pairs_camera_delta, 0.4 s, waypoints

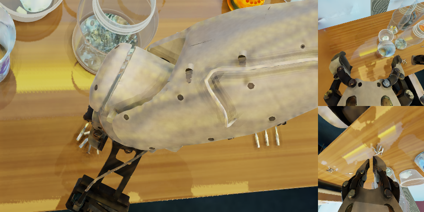R -63 39 816, -22 22 95, -89 -44 -11, 9. L -289 -78 612, 7 -65 76, 95 26 14, 120. Camera 847, 22 -22 -95

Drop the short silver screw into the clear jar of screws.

R: position x=-27 y=+2 z=-5 rotation rx=+2.4 ry=-2.7 rz=-9.9 grip=-1
